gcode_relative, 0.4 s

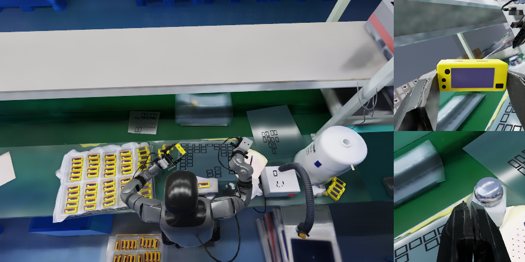R 344 -279 162, 83 -29 -48, -44 -86 -25, 3. L 305 38 186, 43 -80 41, -67 -59 -45, 60. Camera -144 -36 1176, 49 -2 -87, -4 -100 0

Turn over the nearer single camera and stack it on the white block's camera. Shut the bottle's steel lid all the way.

T1 G91 G1 X4.1 Y9.2 Z-4.2 A1.5 B-0.1 C2.5 S2.2
T2 G91 G1 X0.3 Y-0.2 Z-0.4 A0.0 B0.0 C0.0 S18.9
